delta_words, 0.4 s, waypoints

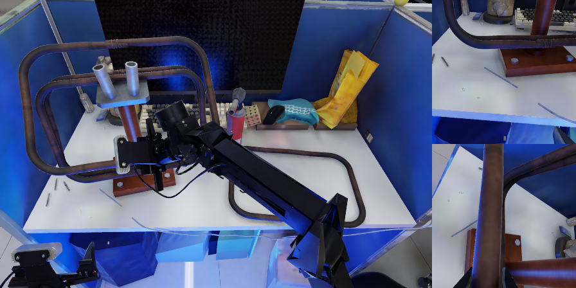R -186 478 403, -80 56 21, -20 -57 80, 19. L -308 581 226, -6 25 97, 100 -5 7, 88. Camera 719, 3 72 70, 100 -4 0

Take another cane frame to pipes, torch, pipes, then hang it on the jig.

R left 16 down 103 away 39 tipaway 13 ccw 1 tipleft 3 close 19 L right 0
